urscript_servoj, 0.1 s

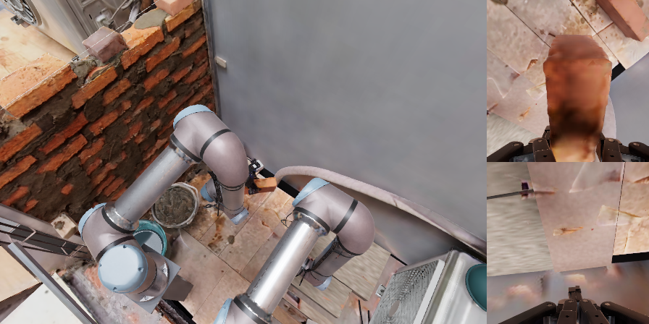R joints 83 -7 112 -228 -94 8, 557 -193 278, 54 -14 -83, 26 97 1, 0. L joints 70 -24 115 -208 -101 34, 580 120 361, 35 -33 -87, 80 59 10, 48. Camera 77 -87 1588, 41 24 -88, 50 -87 0
servoj([1.4527, -0.1249, 1.9632, -3.9848, -1.6412, 0.1340]) # right
rq_move(254) # right
servoj([1.2283, -0.4181, 2.0076, -3.6295, -1.7593, 0.5850]) # left
rq_move(115) # left

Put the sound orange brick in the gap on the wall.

rq_move(255) # right
servoj([1.2072, -0.6814, 2.2100, -3.6363, -1.5735, 0.4353]) # left
rq_move(232) # left
